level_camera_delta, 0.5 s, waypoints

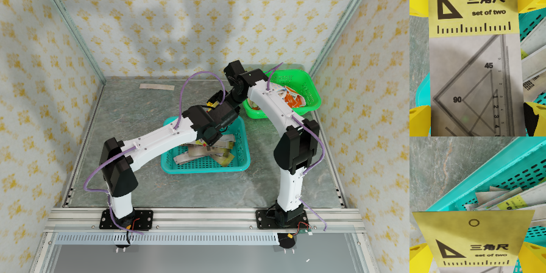R 56 675 494, -47 88 8, 70 43 -57, 73. L 2 667 420, -5 82 58, 70 44 -56, 73. Camera 855, 0 87 50, 100 0 0

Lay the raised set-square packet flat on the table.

R500500501500499501494 L500498499500500500518
